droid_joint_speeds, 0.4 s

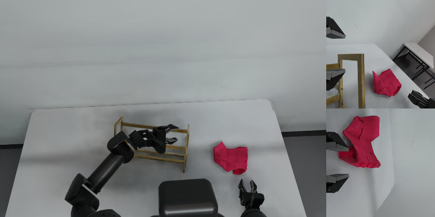R joints 51 -40 12 -100 -34 -32 -25, 236 -381 83, 92 -16 -36, -18 -98 0, 44. L joints -30 36 -48 -93 -10 -15 -37, 465 -12 250, 26 -88 -39, -68 12 -72, 58. Camera 33 54 1348, 47 -1 -88, -4 -100 -1

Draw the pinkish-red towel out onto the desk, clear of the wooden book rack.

[0.00, 0.00, 0.00, 0.00, 0.00, 0.00, 0.00, 0.58, 0.05, 0.12, 0.06, -0.19, 0.06, 0.07, -0.03, 0.45]
